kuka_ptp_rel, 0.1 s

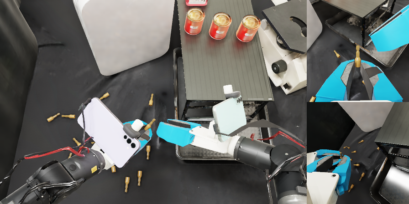R joints -8 65 -37 70 62 80, 278 -63 194, 44 76 -48, 41 -64 -64, 27. L joints -43 64 -43 2 24 138, 280 -10 158, 54 -54 -64, -74 -67 -5, 11. Camera 47 -20 886, 40 -1 -92, 1 -100 2

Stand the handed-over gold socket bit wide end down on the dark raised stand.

R: PTP_REL {A1 1.97, A2 0.61, A3 0.03, A4 0.76, A5 -1.91, A6 -0.13}
R: GRIP(27.0)
L: GRIP(0.0)
